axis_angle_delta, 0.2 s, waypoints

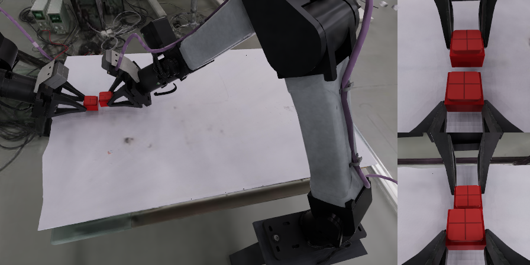R 383 60 42, -1 88 -48, 100 -1 -3, 30. L 387 139 29, 0 -85 -52, -100 0 0, 30. Camera -24 -23 460, 53 -21 -82, -22 -97 11

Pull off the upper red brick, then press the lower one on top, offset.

right position: 0.0 -0.6 -2.9; rotation: -0.68 0.66 -0.32 2.1; gripper: 1.8
left position: 0.0 -0.6 2.1; rotation: 0.95 0.28 0.12 3.9; gripper: 1.8
